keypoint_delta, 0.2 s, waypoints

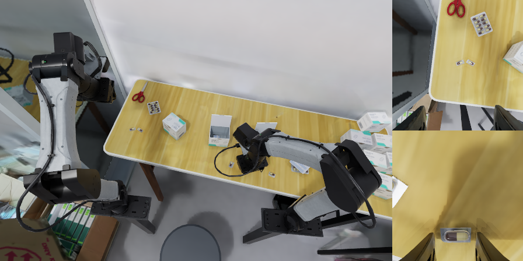R 220 842 319, -1 100 1, 96 1 27, 36. L -276 561 453, 5 90 44, 100 -2 -8, 56. Camera 862, 2 86 51, 100 -2 0

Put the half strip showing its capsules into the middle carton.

R499510501506500502496499498 L500500500504500500496500500
